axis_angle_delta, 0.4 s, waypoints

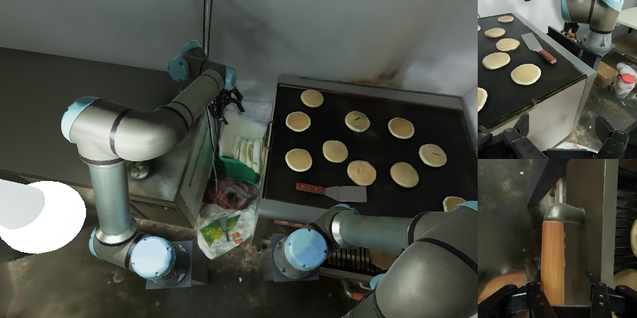R -138 -526 70, 33 -8 -94, 92 -21 34, 55. L 526 -39 334, -55 -50 -67, -67 74 0, 87. Camera -108 -23 1178, 47 -2 -88, -5 -100 0

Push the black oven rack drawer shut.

right position: 11.5 -2.7 0.0; rotation: -0.87 -0.50 0.01 0.1; gripper: 5.4
left position: 0.0 0.0 0.0; gripper: 8.8
